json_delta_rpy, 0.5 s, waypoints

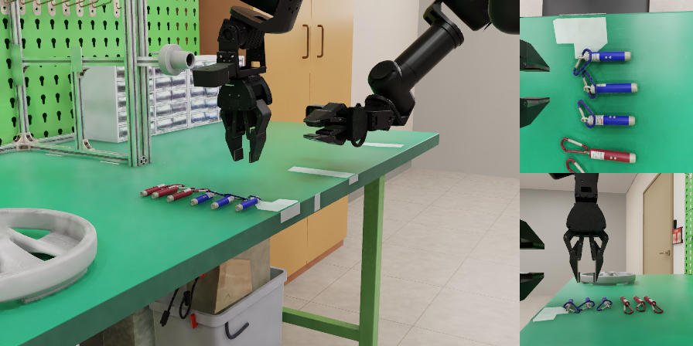R 393 -25 113, 19 98 0, 0 0 -100, 25. L 449 132 80, 1 -4 -100, 100 4 0, 27. Camera -173 1087 297, 51 -83 -22, -85 -53 0

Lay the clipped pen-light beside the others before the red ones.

{"right": {"position": {"x": 0.4, "y": 0.2, "z": 0.0}, "rotation": {"roll": -0.2, "pitch": -0.8, "yaw": 0.0}, "grip": 0.24}, "left": {"position": {"x": 5.6, "y": -13.0, "z": 3.0}, "rotation": {"roll": 0.2, "pitch": 0.2, "yaw": 0.2}, "grip": 0.26}}
